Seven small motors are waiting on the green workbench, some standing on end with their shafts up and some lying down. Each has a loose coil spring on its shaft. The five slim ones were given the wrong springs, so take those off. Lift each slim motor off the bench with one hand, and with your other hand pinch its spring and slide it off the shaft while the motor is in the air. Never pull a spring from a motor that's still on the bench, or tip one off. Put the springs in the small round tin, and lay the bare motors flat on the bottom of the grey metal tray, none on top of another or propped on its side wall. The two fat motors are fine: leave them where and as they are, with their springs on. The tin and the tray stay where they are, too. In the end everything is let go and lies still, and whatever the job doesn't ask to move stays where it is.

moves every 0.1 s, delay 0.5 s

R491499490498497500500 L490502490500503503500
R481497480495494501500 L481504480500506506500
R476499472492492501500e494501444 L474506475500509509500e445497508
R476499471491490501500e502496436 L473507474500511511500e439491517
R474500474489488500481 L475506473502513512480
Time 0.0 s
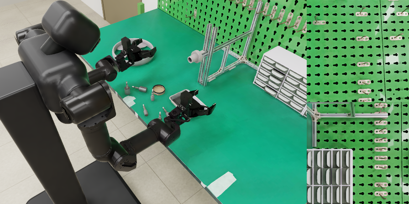C545 R579723483578490562563502422108e469714392 L506710581571483568569500428108e393714491

R474499475489488501481 L477506472501513512480
R477500475490489501471 L476505477500512512471
R480498475490490501481e505484455 L477504479501512512481e460481514
R481500477490490501478e508482458 L479504481501512511477e464480516
R482498479490488500485 L481504482501512512485
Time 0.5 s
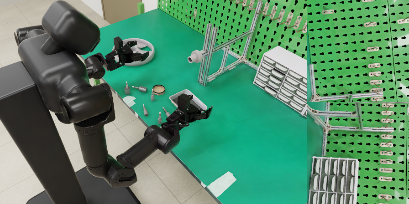C545 R570721474569498572572496431106e467714374 L496712571582493557558508419106e375712493

R484500481490488501488 L482503484501512512489
R486499482489489501495 L484502485501512511500
R487499483490490501500 L485503487501512511500
R488498484490489501500 L486503487501512512500
R489500486490489501500 L487501489501512512500
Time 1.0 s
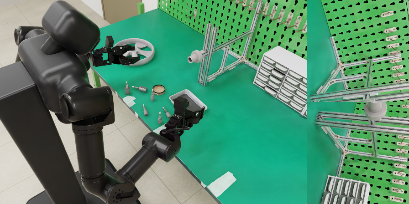C545 R559720463553513584585487449069e469707352 L486715560592511537535517408068e356704499

R490498487490489500500 L488500489501512511500
R490499488490489501500 L489501491501512511500
R491499488490489501500 L490502491501512512500
R493499490490489500500 L491500493501512512500
R493499490490489500500 L492499493501512511500
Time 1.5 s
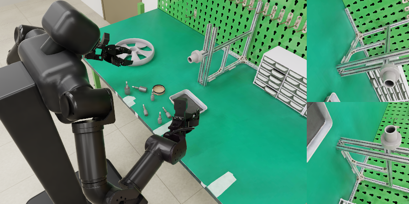C545 R551720455534530589594483470062e474698339 L479717552594530516510523403061e346694508

R494498491491489501500 L493499495501512510500
R495497492491489500500 L494499494501512511500
R497498493490490500500 L494500496501512511500
R497498494491490501500 L495500496501512511500
R498498497495493500500 L497500500501507507500
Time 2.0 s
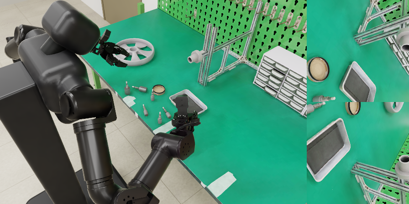C545 R546720450515546588598482492062e483688333 L473719546587550496483522404061e343683520

R499499496494493500500 L498499499501507507500
R496500495491491501500 L495501496500510510500
R498498495493492500500 L496499498501509508500
R498498496495494500500 L497499499501506505500
R499500497498498500500 L498500498500503502500
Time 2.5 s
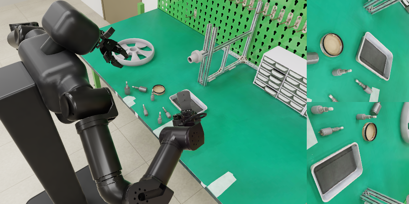C545 R543719446499559581598484513062e493679331 L470719543574565480460517410061e347673531

hold
hold
hold
hold
R497503502499494497500 L511501492497499500500
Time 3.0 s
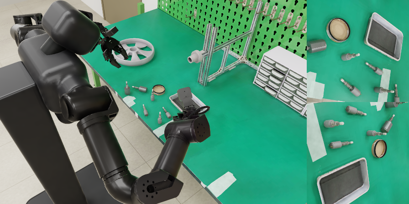C545 R541719444489567574596487526062e499673331 L468719541562573471447512416061e351666538

R496507503498489494500 L522501483494498500500
R497509502497487493500 L530499478492498499495
R497508502497486492500 L533497477490497498495
R498505502498490493500 L525497484493498498500
R498505502498490493500 L524497483493498498486
R497507502497486492500 L527499480491497499486
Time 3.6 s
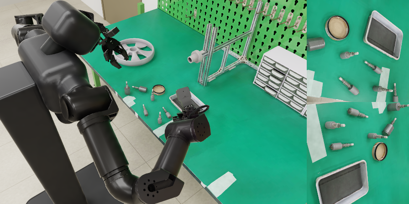C545 R540720444487568573594484532062e500672331 L470720539562573469448508415061e353668538

R498505502497489494500 L523499482492498499490
R499504504498489494500 L524498483492497498485
R497506504498486492500 L527499481490496499487
R498505503498491494500 L520500484492498499491
R498505503498490494500 L520498486492498499500
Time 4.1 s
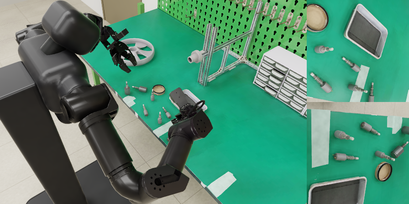C545 R538724445480573565581474553062e503672334 L482720529564567462452496413049e365679538

R497507503497485492500 L524500483490496499500
R497509505497483491500 L526500479488496498500
R497508506498483490500 L524500480487497499500
R497508505498483490500 L522500483487496499500
R497508504497483490500 L522499485488496499500
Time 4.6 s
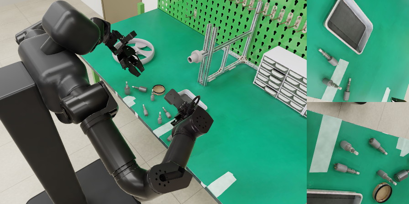C545 R536726446477578558565468569062e506674338 L493720520567559455456483412031e376689534

R498508504497483490495 L520500486488496499500
R498508505497483490495 L519500487488496499500
R499509504497483490494 L517500488487495499500
R499509504497483490500 L515501489487495499500
R499509504497483490500 L513501490487496499500
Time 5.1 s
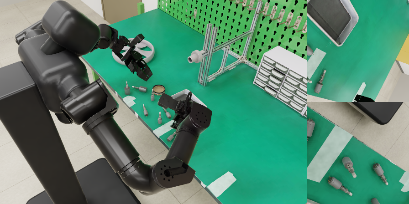C545 R534731447475586545535464587062e509677345 L504720511571548448461465415031e386697528

R499508504497483491500 L513501491488496499500
R499509504497483490495 L512501492488496499500
R500509504497484490495 L511500492487496499500
R499509503497483490495 L510501493487496500500
R500509503497483490500 L510501494488496500500
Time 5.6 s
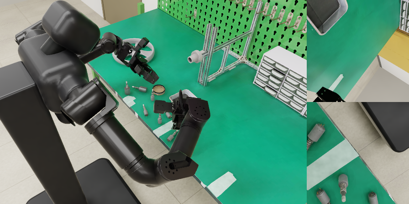C545 R532737449480593531495467594055e513680353 L514720504576533444466446423031e393704519

R500509503497483490500 L509501494488495499500
R500509503497483490500 L509501494487495499500
R500508503497483490500 L507502495487496500500e499502495
R500507503497484491500 L507501496488496500500e498501499
R500503502498490495500 L503504498494498500500
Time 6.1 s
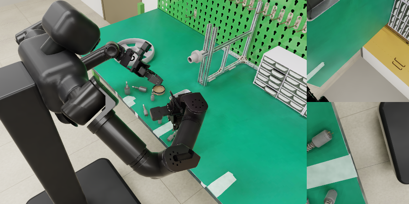C545 R531741449488597522465475590050e515682360 L518720501579521443470432433031e397707512

R501503502498489494500 L504503496493498500500
R502506501497485491500 L505501495489497500500
R499506503498486492500 L506501496490497500500e498501498
R499505503498489494500 L505502497494497500500e497499504
R499503502499494497500 L502504498
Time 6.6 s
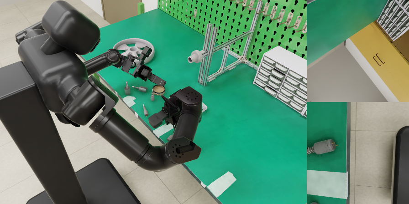C545 R531746450499599514436489576049e518682367 L522720498584507446473419447031e398709507

R500500502 L501502497
R501500500
hold
hold
hold
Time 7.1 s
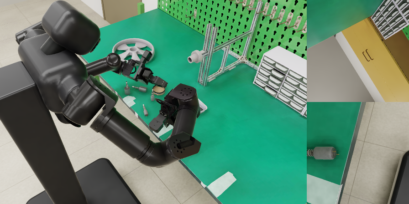C545 R531748450508599511422500562049e518683371 L525720497586500449475413457031e397710506

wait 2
R497511494
R493523489
R492529489
R494529493
R497524498500501501495
R497520500500501501495
R499513501500501500485
R498508501500501500487
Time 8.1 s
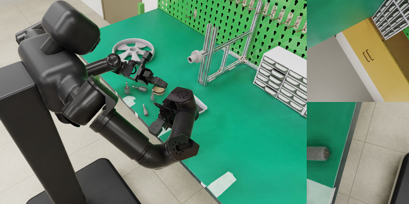C545 R531754448509599511421500561049e517684370 L525720496586500449475413457031e397710506

R498505501500500501460
R498503500499500501465
R499502499499500500478
R499502499500500500481
R499489503501499500481
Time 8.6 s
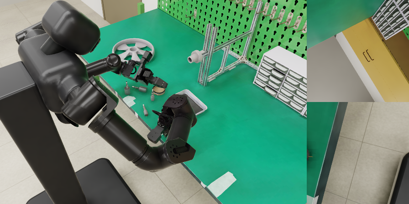C545 R530763448509599511422500562039e514687369 L525720496586500449475413457031e397710506

R499476506503499501481
R501464520510497501490
R504459531516495502490
R503463536518493502490
R504469536517494502490
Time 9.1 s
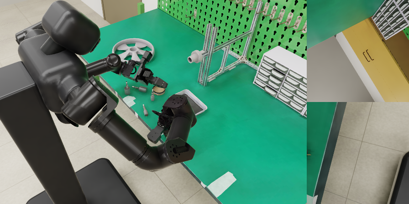C545 R530764448509599511422500562021e514688370 L525720496586500449475413457031e397710506

R501477530517494503490
R500481526518494503490
R500483522517494503490
R500484522517494503490e500496489
R500475529517494503490e503495497
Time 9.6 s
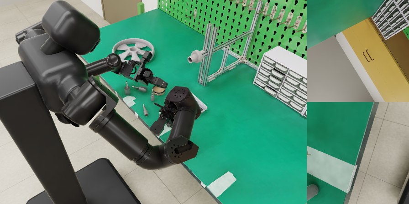C545 R529748460502594533417483554021e516685369 L525720496586500449475413457031e397710506

R499469534516494502490
R501466530514495501490
R500468521510497501490
R502481511505499501490
R501491506
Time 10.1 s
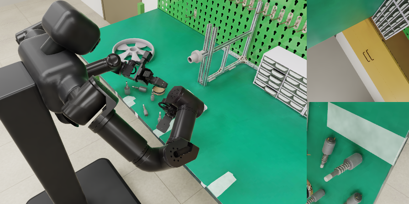C545 R529738475491579561414464535021e516684367 L525720496586500449475413457031e397710506

R501498501
hold
hold
hold
hold
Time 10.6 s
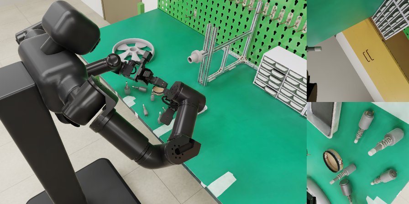C545 R529726485485567572413456523021e518683369 L525720496586500449475413457031e398710505

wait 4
L509502495
L519504489
L523502485499501500500
L522500485e516495505
L516499490499500500491e509495509
L509502493500500500491
L504502498501500500471
L501501499500500500476
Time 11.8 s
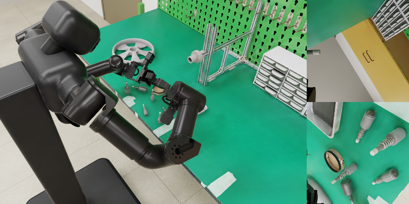C545 R529726485485567573413456523021e518683369 L529721494586500449475413457031e401710505

L500500500500500500486e498496511
L500500500500500500489e497495513
R498501499 L501500502501501500489
R497502497 L503497505500501500489
R496504494 L507492512
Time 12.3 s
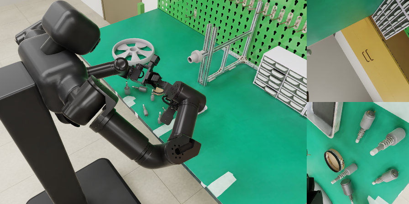C545 R529726485485567573413456523021e518683369 L535721490586500449475413458013e405708506

R495506492 L509490516
R494507491 L510489518e508488519
R494507491 L510489519e508487520
R501505501498501500490 L500493523503500502490
R509502512497503501490 L491495526504500503490
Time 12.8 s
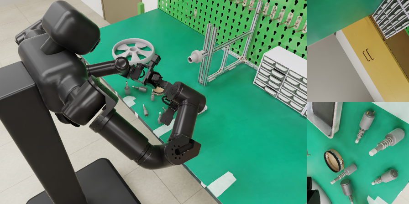C545 R529726484486567573413457523021e517683368 L536720491586500449475413458011e406706510

R513501520497505501490 L483501532508499506490
R512503522497505501490 L480504532510499507490
R505503514498503501490 L486502522506499504490
R505504514497503501490 L487505518506500505490
R508508517496504502490 L483511519509500508490
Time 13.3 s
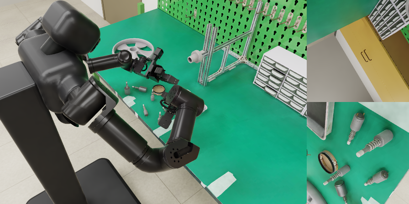C545 R528729482486568572413456525021e516683366 L539716500586502448476413457011e409702517

R509508522496505502490 L480514524511500509490
R509509521496505502490 L479514521511500508490
R507509520496505502490 L481515520511500508490
R507510518496505502490 L481516517511500509490
R505509517497505502490 L483516515511500509490
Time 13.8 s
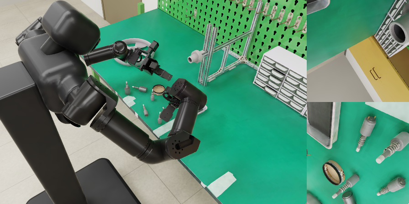C545 R533731490490572569417456534021e518685377 L531720511585518450486417446011e403698524

R505509516496505501490 L485515513510500508490
R504509514496505501490 L487514511510500508490
R504509514496505502490 L487513511511500509490
R504509512496506502490 L488511510511501509490
R503508511496506502490 L489511509510501508490
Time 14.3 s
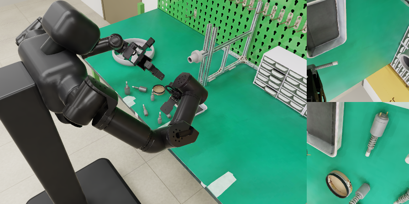C545 R538735499494576565422456545021e518685389 L521728521580541456498428430011e398694531

R502507510496505502490 L491510508510500508490
R503506510496505502490 L491511507511500509490
R503505509497505502490 L492509505510501509490
R503506508497506501490 L493507504510501508490
R503506506496506501490 L494507504510501508490
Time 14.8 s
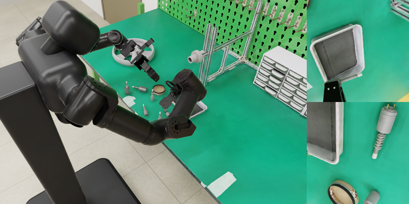C545 R541740505499580559428458555021e516685399 L515736527572561466508444418011e398691534

R501506506496505502490 L495507503510501508490
R502505506496505502490 L496506502510500508490
R502504506496506502490 L495506502510500509490
R501504505497504501490 L496506502509501509490
R500504504499502501490e502494505 L497505502509501508490e513490504
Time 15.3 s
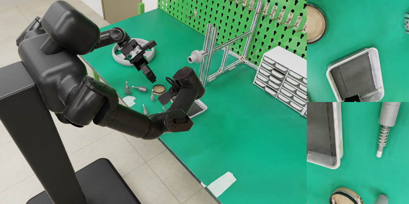C545 R542744509502584554435460565021e515685406 L510742531560577480516463408011e401689535

R501503502e504494501 L499503501505500504490e506489507
R503503499 L497504503506500505490
R502501499 L494506506509500508490
L497506501507500507490
L498505501505500504490e506490505
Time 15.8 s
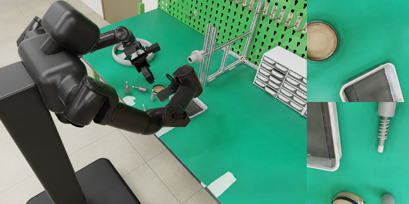C545 R543747511503587549442462572021e513684411 L507745533547588495520484403011e408688534

L498504501502500502490e501490508
L497502504
L498501503
L497501502
L497501501
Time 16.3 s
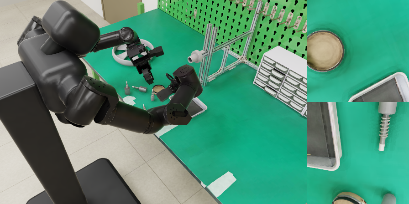C545 R543747512503587548443462573021e514683411 L506747534538592506520498402011e414685534

L498501501
hold
hold
hold
hold
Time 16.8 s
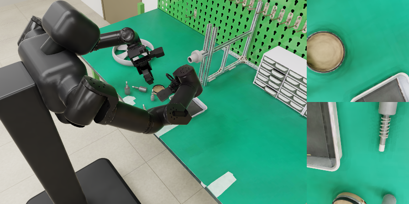C545 R543747511504588548443462573021e514683412 L506748535537593508520500402011e414683535

hold
R501508502500501500490 L514504502
R501515504 L528508505
R500519505499501500490 L536508504
R500521507 L534511505
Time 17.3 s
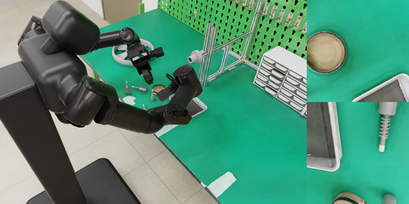C545 R543747511504588548443462573021e514683412 L506748535537593508520500402011e415683535

R500523508500502500490 L531515505
R499518505 L518514502
R498512503 L507511500
R499506502 L501507500
R500501501e503495501 L500505499
R500500501500500500514e504495500 L501503499500500500514
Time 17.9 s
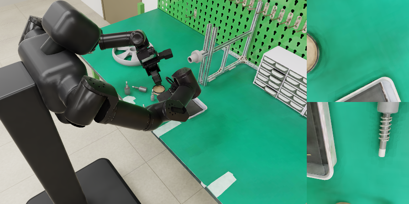C545 R544756514505588548444463574021e513682415 L519753538537593507520499402011e426679532

R503501499499499499508 L500502499500500501508e502496502
R501500499500499500506 L500501499500500501506e502495502
R500499500 L500499502
R497489492 L496486499
R496480482 L493474495
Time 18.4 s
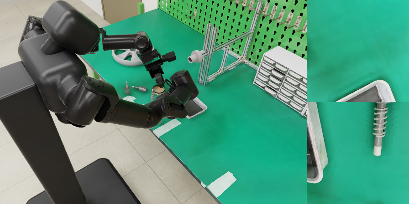C545 R544760515505588548446462575021e512681418 L522757538537593508521500402012e430678530

R496481472500504506500 L491469491499503495500
R493487467500507511500 L487472488498506491500
R493493465499508515509 L483480488498507489500
R492497465499509517509e503508470 L485484488498507488500
R493500467499510517513e501508471 L484487486497508488506
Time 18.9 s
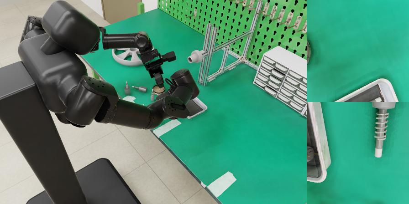C545 R544757513505588547445463575028e513682415 L521754537535593508521500402019e429677531

R494503465498510516509 L483487486497508488506
R492505468498510516511 L481488486497507488507
R492505470499510517507 L481489484497507488500
R492506473499510517500 L481491484498508489505
R494506474498510517500 L482491483498508489500
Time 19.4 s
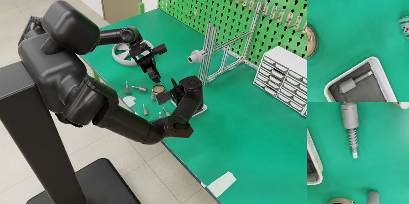C545 R540749498491588547465452581036e515687399 L516742532552585500510494401020e412679539

R493506477499509517500 L483492484497508488500
R494507478499510517500 L483494485497508489500
R494508479498510517500 L483497486497507489500
R493507481498510517500 L485496486497507489500
R494507483498510517500 L485498486496507489500
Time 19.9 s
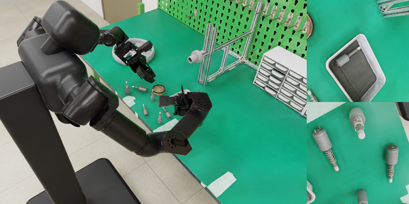C545 R536750484473583549495448585047e512692387 L508734525569571488494489401028e390679543

R494507483498510517500 L487498486497508489500
R494506485498510518500 L487501487497508490500
R494506486498510518500 L489501488496507490500
R495507488498510517500 L490502490496506489500
R495506488498510517500 L491502490497507489500
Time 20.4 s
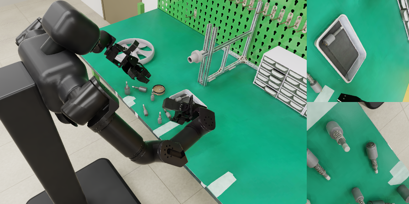C545 R532751475458573554525452584048e509695381 L502729519581552475478488403029e374676543

R494506489498510517500 L491503491497507490500
R494506490499510517500 L494502492496507489500
R494505492499510517500 L495502492496507489500
R495505493498510517500 L496503492497506490500
R495504496499506510500 L498503495498503494500
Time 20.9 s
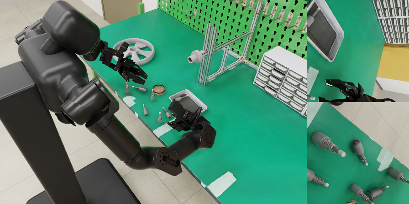C545 R530752468447558562554467577048e505698376 L497726513586530460460491409029e367678540

R495503497499506511500 L499502495497504493500
R495502497499508515500 L498500493497506489500
R493504496499507513500 L500502494497504491500
R493504497500505509500 L501503495498503495500
R495503499500502504500 L501501497
